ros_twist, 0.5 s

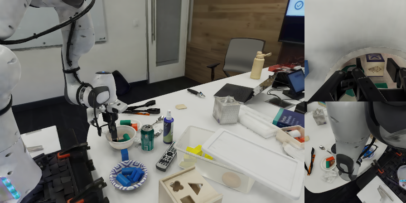R 376 255 38, 1 -5 -100, 20 98 -4, 46. Camera 142 -521 628, 46 77 -44, 86 -51 -1

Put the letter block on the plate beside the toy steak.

twist: {linear: {x: 0.000, y: 0.000, z: 0.001}, angular: {x: 0.00, y: 0.00, z: 0.00}}
gripper: {position: 0.046}
